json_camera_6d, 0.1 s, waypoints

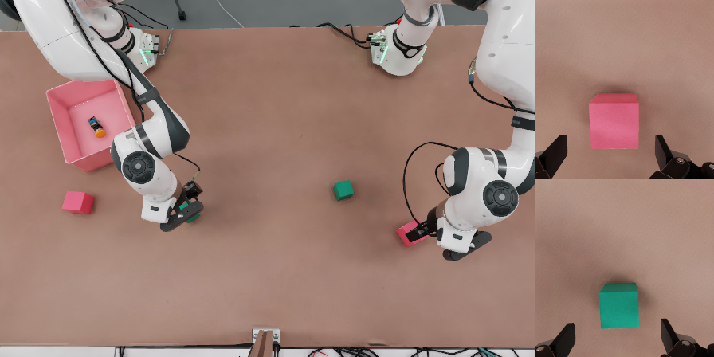R -265 88 1006, 1 33 94, -82 54 -18, 89. L 461 151 957, 2 33 94, -88 44 -14, 89. Camera 1062, -2 -33 -94
{"right": {"position": [-0.265, 0.088, 1.006], "rotation": [0.571, 0.773, -0.278, -0.821, 0.543, -0.177], "gripper": 0.089}, "left": {"position": [0.461, 0.151, 0.957], "rotation": [0.466, 0.832, -0.302, -0.885, 0.444, -0.143], "gripper": 0.089}}

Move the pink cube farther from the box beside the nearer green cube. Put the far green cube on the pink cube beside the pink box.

{"right": {"position": [-0.265, 0.102, 1.036], "rotation": [0.571, 0.772, -0.279, -0.821, 0.543, -0.176], "gripper": 0.089}, "left": {"position": [0.463, 0.165, 0.987], "rotation": [0.467, 0.830, -0.305, -0.884, 0.444, -0.145], "gripper": 0.089}}
